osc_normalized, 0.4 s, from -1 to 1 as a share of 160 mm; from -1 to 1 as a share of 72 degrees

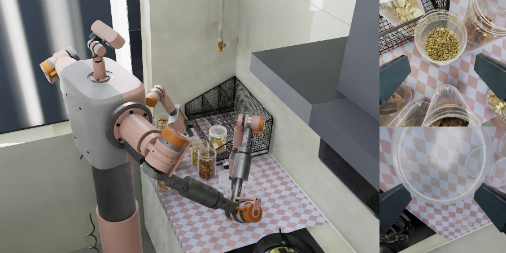R 401 -286 163, 1 0 -100, 79 61 0, 76. L 436 78 140, 36 -30 -89, -64 -77 0, 78. Camera -549 -1267 1354, 49 67 -56, 81 -59 0

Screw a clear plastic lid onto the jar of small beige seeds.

[0.000, 0.000, 0.000, 0.000, 0.000, 0.000, -0.79, 0.013, -0.010, -0.101, -0.001, -0.001, 0.001, -1.00]
